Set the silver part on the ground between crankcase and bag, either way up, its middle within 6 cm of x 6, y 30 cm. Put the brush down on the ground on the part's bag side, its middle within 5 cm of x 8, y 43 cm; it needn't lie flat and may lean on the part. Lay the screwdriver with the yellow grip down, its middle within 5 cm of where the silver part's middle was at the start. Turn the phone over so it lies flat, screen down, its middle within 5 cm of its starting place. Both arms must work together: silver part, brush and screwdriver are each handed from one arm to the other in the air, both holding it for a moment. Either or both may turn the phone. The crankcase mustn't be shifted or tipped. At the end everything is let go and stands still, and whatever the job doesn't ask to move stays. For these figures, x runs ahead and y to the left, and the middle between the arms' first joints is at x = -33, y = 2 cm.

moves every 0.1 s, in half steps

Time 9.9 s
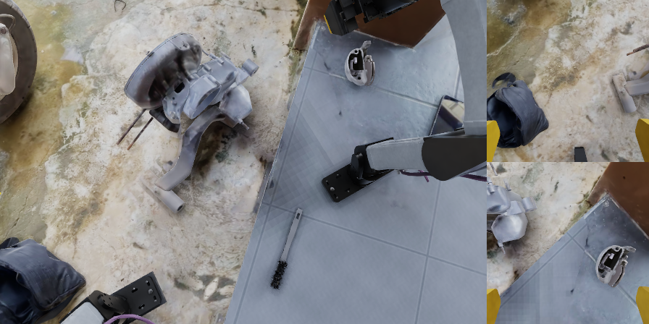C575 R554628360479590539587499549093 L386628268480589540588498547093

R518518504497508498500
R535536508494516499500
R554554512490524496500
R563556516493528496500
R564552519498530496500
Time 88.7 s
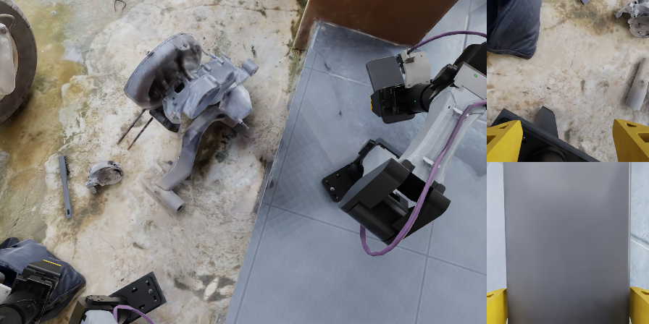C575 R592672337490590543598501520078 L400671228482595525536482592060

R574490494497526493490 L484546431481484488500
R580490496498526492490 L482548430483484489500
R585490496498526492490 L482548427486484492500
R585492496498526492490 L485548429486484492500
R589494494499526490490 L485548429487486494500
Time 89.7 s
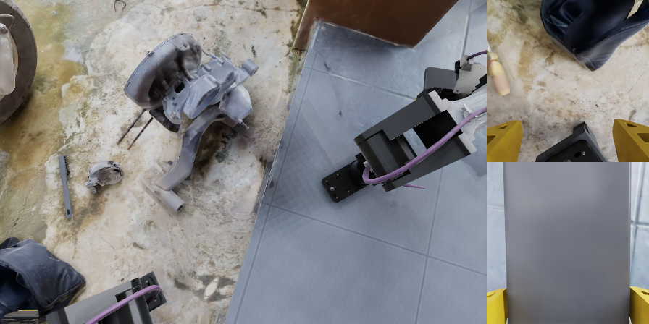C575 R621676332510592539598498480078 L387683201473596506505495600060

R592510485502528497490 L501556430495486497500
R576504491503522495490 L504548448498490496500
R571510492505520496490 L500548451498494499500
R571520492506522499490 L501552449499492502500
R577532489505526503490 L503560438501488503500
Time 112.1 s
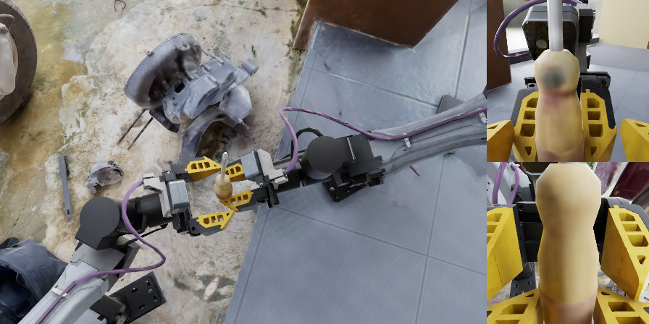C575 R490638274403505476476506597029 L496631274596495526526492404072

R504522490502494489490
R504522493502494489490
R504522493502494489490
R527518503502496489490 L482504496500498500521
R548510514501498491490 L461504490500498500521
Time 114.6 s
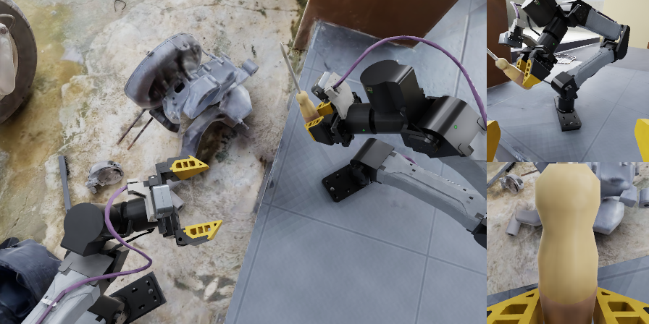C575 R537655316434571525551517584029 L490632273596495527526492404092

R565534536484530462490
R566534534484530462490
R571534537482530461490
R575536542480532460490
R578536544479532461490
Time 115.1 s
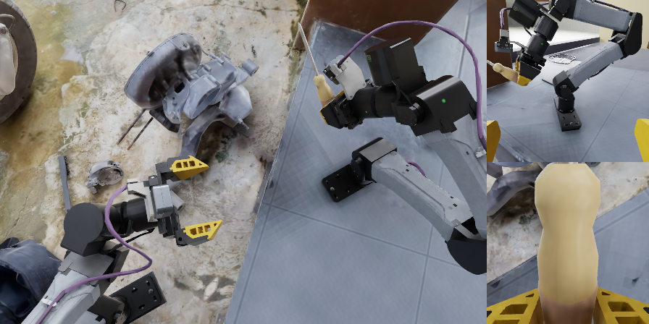C575 R549661327458585531574512566029 L490632273596495527526492404092

R579536543477530462490
R560526525483518471490
R560524525482516472490
R563526528481518474490
R565524529480520476490
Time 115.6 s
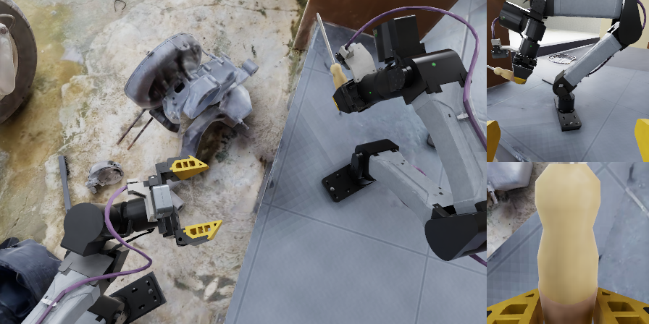C575 R561667335477594526586507551029 L490632273596495527526492404092

R568530531479520477490
R568530535480518478490
R572532543483520478490
R572536547482518479490
R570542546484516480490
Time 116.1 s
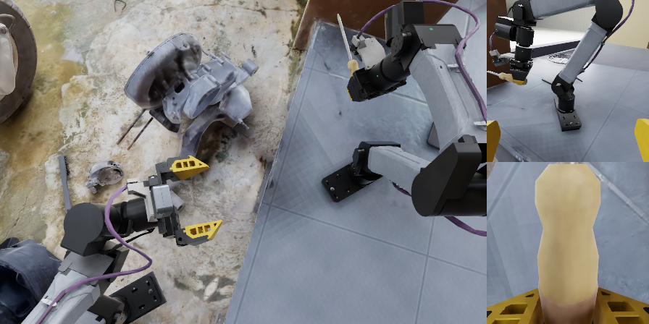C575 R574676342491599512593504536029 L490632273596495527526492404092

R571544545483516482490
R553530533488510485490
R549538528486508489490
R545548523485508490490
R544556520482508491490
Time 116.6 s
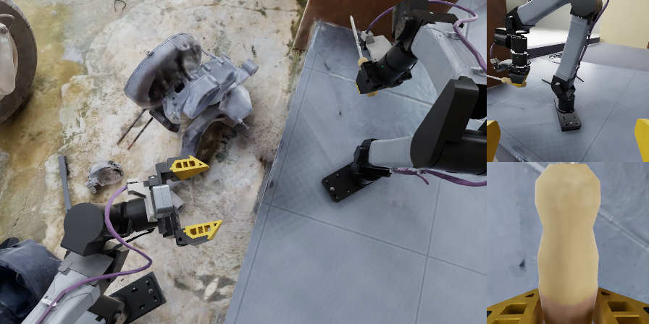C575 R583685349497600504596502527029 L490632273596495527526492404092

R531560510485506493490
R520552503492502495490
R512550496493500496490
R507552481489500495490
R505552473486500496490
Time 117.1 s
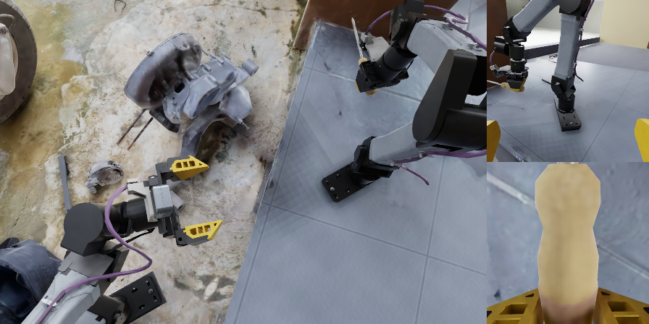C575 R586693354498600504597500525029 L490632273596495527526492404092

R506544471485500498490
R505540473487500499490
R505538470485500498490
R502538466485500498490
R501538465485500498490
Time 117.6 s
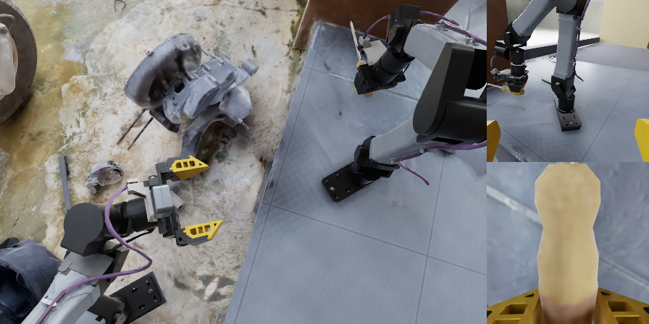C575 R586697355499600505597500525029 L490632273596495527526492404092

R501534465485500498490
R501528465485500498490
R501524465484500499490
R502522463482500498490
R500522462482500498490
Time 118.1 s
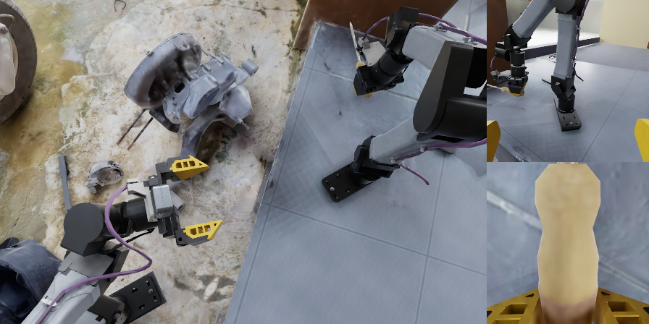C575 R586698355499600506597500525029 L490632273596495527526492404092

R500522462482500498490
R501518465484500499490
R500510477489500498490
R501504484494500499490
R500500488
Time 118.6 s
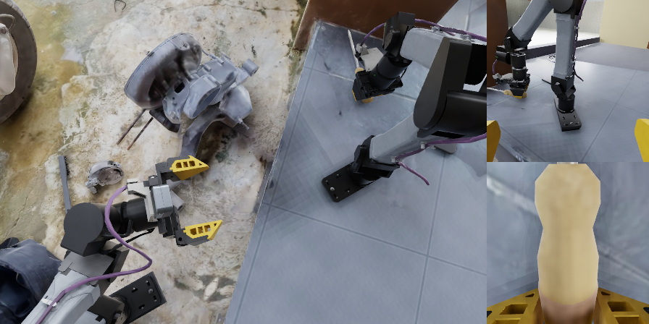C575 R586701352500600501597500525029 L490632273596495527526492404092

R499500490
R498498492
R498498492
R497498493
R498498496
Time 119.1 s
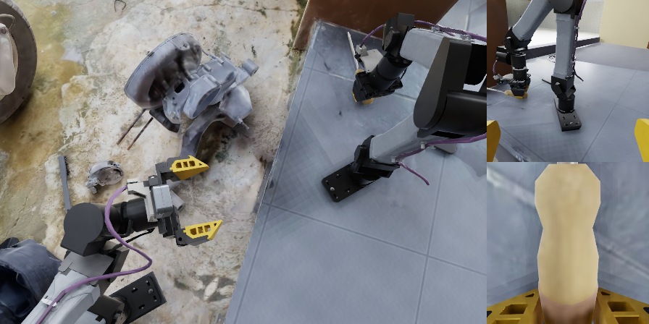C575 R586701351500600500597500525029 L490632273596495527526492404092

hold
hold
hold
R499498502500500500529
R501498503500500500529
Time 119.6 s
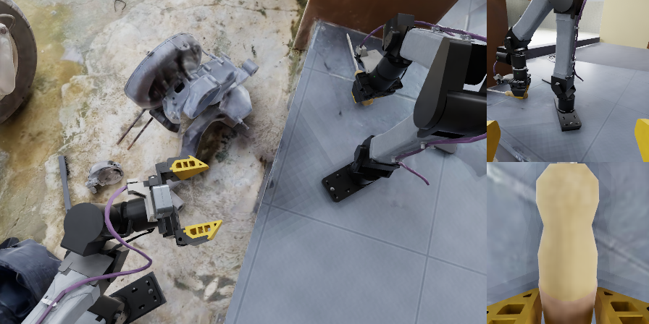C575 R586701350500600499597500525044 L490632273596495527526492404092

R501498503500500500525
hold
hold
hold
hold
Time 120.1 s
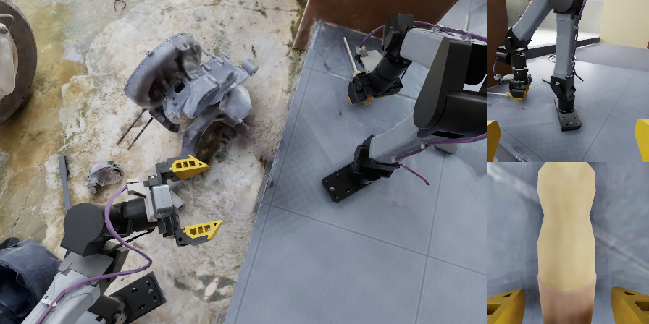C575 R586701350500600498597500525057 L490632273596495527526492404092

R501450506
R501400506
R502356508504500500536
R502338504504500500536
R498378485497500501519
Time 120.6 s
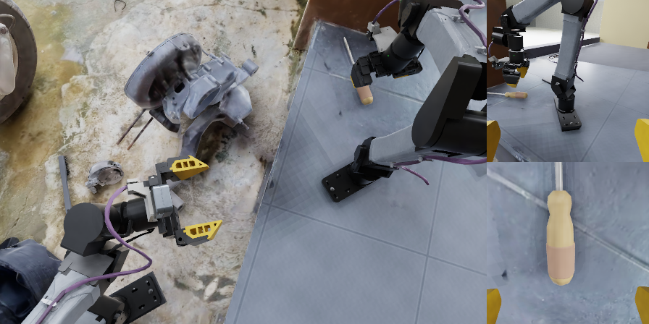C575 R587680355501600504597498525092 L490632273596495527526492404092

R495424471489500503500
R494466468486500503500
R497482479492500502500
R499486494
R501488503
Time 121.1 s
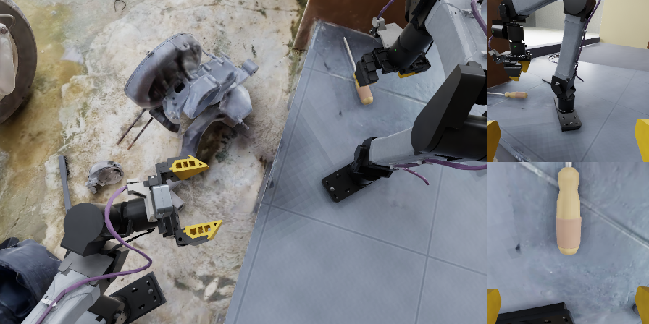C575 R586675350500600497597501525092 L490632273596495527526492404092

R500488507
R502488508
R502490508
R501492506
R501496503
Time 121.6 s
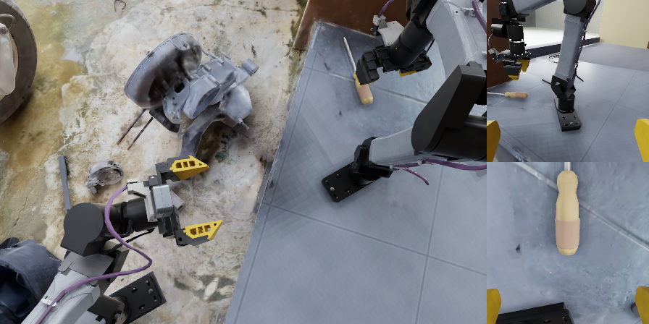C575 R586674351500600498597501525092 L490632273596495527526492404092

R499496502
hold
hold
hold
hold
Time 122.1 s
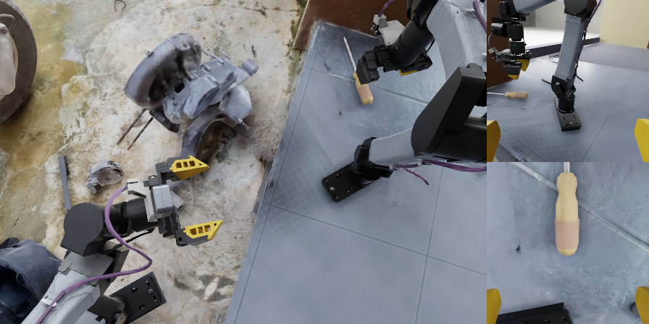C575 R586673351500600499597500525092 L490632273596495527526492404092

hold
hold
hold
hold
hold
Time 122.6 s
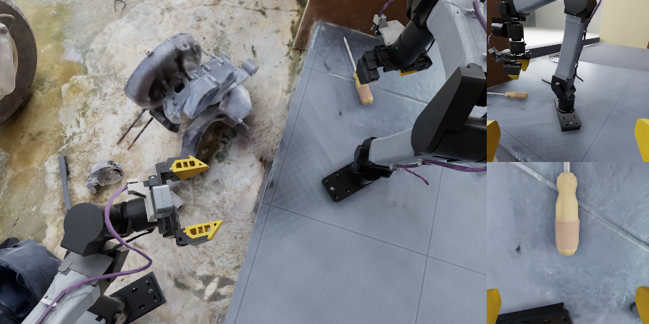C575 R586673351500600499597500525092 L490632273596495527526492404092

hold
hold
hold
hold
hold
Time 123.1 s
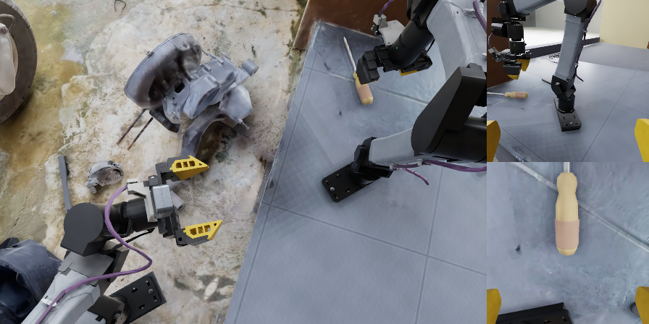C575 R586673351500600499597500525092 L490632273596495527526492404092

done
